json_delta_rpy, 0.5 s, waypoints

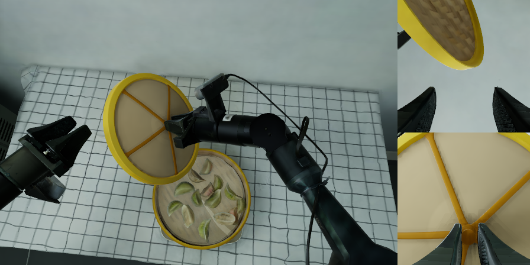R 391 79 267, 23 85 -48, 73 -48 -49, 15. L 331 243 345, 82 -54 -19, 44 80 -39, 50. Camera 169 0 773, 38 4 -93, 9 -100 -1

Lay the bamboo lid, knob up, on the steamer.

{"right": {"position": {"x": -65.2, "y": -7.9, "z": -33.0}, "rotation": {"roll": -15.5, "pitch": 4.5, "yaw": 4.6}, "grip": 0.00}, "left": {"position": {"x": -2.6, "y": 20.0, "z": -2.7}, "rotation": {"roll": 3.7, "pitch": -1.7, "yaw": 4.6}, "grip": 0.51}}
